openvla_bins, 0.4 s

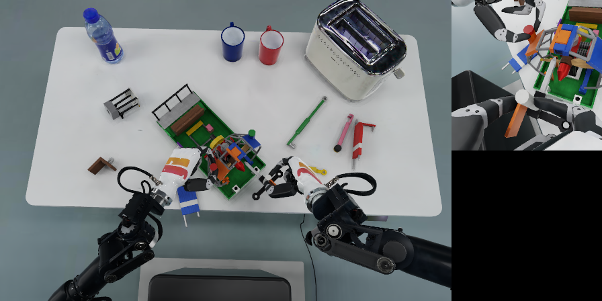R 96 66 806, -71 15 69, 37 -75 55, 14, tips -8 114 203, -9 152 205, -16 119 145, -37 123 145, -55 128 144. L -29 43 869, 78 13 61, 2 -98 18, 17, tips -16 125 183, -11 171 183, 1 134 131, 21 141 129, 39 150 128. Camera 1023, 0 -29 -96

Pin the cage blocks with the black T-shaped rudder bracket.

127 127 129 128 128 129 0 128 128 128 128 128 128 128 128 128 128 128 128 128 128 128 128 128 128 128 128 128 0 128 128 128 128 128 128 128 128 128 128 128 128 128 128 128
